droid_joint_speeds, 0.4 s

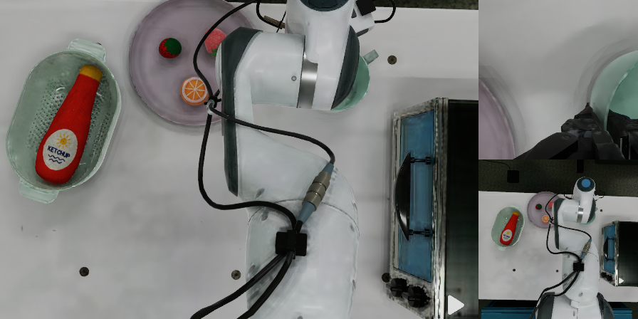R joints -5 56 -3 -74 -3 127 16, 722 -121 55, -4 -11 -99, -35 -93 12, 5. Camera 503 21 1061, 4 -2 -100, 2 -100 2

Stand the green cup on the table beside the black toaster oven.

[0.01, 0.01, -0.01, 0.01, 0.01, -0.01, 0.00, 1.00]
